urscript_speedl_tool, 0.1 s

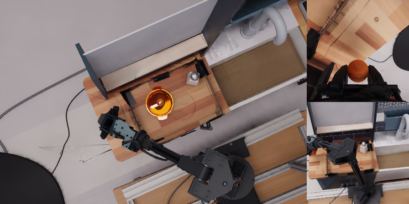R -132 961 10, -30 95 12, -41 -1 -91, 31. Camera 1029, 0 100 7, 100 0 0

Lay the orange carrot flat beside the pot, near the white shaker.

speedl(in_tool([0.103, -0.122, -0.171, 0.05, 0.02, 0.14]), a=5)
rq_move(153)
